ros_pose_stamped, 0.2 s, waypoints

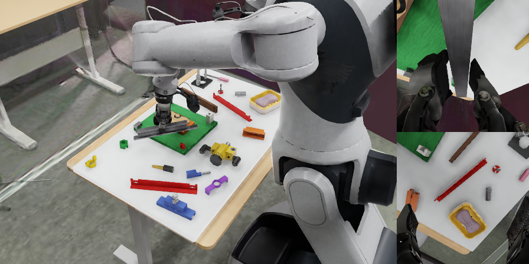R 369 -237 263, 35 24 -91, 57 -82 0, 109. L 438 96 83, 7 9 -99, -65 76 2, 19. Camera -219 846 883, 43 -64 -64, -83 -56 0
right_pose: {position: {x: 0.3692, y: -0.2365, z: 0.2628}, orientation: {x: -0.933, y: -0.290, z: -0.205, w: 0.064}}
right_gripper: {position: 0.1091}
left_pose: {position: {x: 0.4377, y: 0.0960, z: 0.0833}, orientation: {x: -0.347, y: 0.936, z: 0.030, w: 0.049}}
left_gripper: {position: 0.0193}

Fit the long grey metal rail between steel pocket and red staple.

right_pose: {position: {x: 0.3692, y: -0.2365, z: 0.2628}, orientation: {x: -0.932, y: -0.290, z: -0.206, w: 0.064}}
right_gripper: {position: 0.1088}
left_pose: {position: {x: 0.4446, y: 0.0935, z: 0.0831}, orientation: {x: -0.269, y: 0.961, z: 0.024, w: 0.057}}
left_gripper: {position: 0.0000}
